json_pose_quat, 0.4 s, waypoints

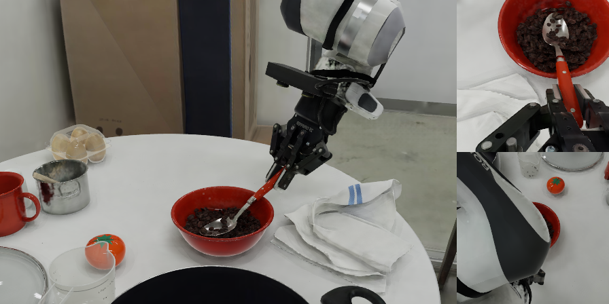R 572 -247 79, 24 55 -80, 92 -40 0, 16. Camera 210 422 485, 51 -75 -42, -82 -57 0
{"arm": {"position": [0.572, -0.247, 0.079], "rotation": [0.173, -0.792, -0.520, -0.267], "gripper": 0.016}}

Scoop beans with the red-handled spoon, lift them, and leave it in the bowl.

{"arm": {"position": [0.572, -0.246, 0.079], "rotation": [0.176, -0.792, -0.520, -0.268], "gripper": 0.004}}
